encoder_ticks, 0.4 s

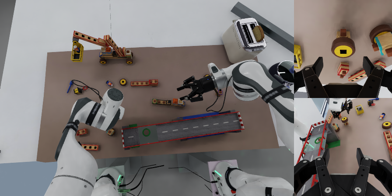R joints 8 6 4 -114 69 103 -95, 497 -48 252, -21 89 -41, 94 7 -34, 58. L joints 17 -8 -33 -137 20 110 41, 402 413 79, -22 44 -87, -89 -45 0, 78. Camera 324 140 934, 23 -2 -97, -5 -100 1
2144,2116,2097,751,2836,3218,965,58,2238,1960,1672,492,2277,3299,2515,78

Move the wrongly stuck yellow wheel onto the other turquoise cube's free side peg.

2144,2116,2097,751,2836,3218,965,58,2236,1963,1669,476,2281,3318,2512,78
